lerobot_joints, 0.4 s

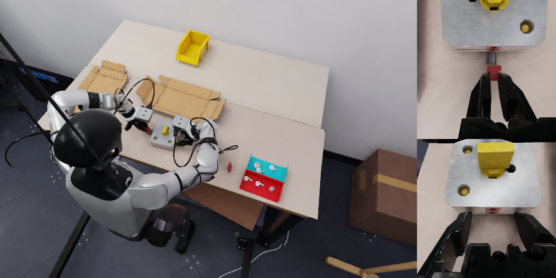R joints -66 -41 67 40 35 -5 66, 308 -48 24, -10 66 -75, 99 13 -2, 56. L joints -93 61 -103 0 -56 26 -37, 288 97 33, 5 -41 -91, -99 -12 0, 10. Camera -145 -360 937, 46 19 -86, 38 -92 0
{"right_j1.pos": -65.6, "right_j2.pos": -40.5, "right_j3.pos": 66.5, "right_j4.pos": 39.7, "right_j5.pos": 34.8, "right_j6.pos": -4.7, "right_j7.pos": 66.3, "right_grip.pos": 68, "left_j1.pos": -92.7, "left_j2.pos": 61.2, "left_j3.pos": -103.0, "left_j4.pos": -0.3, "left_j5.pos": -56.2, "left_j6.pos": 25.8, "left_j7.pos": -37.3, "left_grip.pos": 12}

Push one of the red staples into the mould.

{"right_j1.pos": -65.6, "right_j2.pos": -40.5, "right_j3.pos": 66.5, "right_j4.pos": 39.7, "right_j5.pos": 34.8, "right_j6.pos": -4.7, "right_j7.pos": 66.3, "right_grip.pos": 69, "left_j1.pos": -92.7, "left_j2.pos": 59.8, "left_j3.pos": -102.6, "left_j4.pos": -0.1, "left_j5.pos": -57.1, "left_j6.pos": 26.8, "left_j7.pos": -36.5, "left_grip.pos": 0}
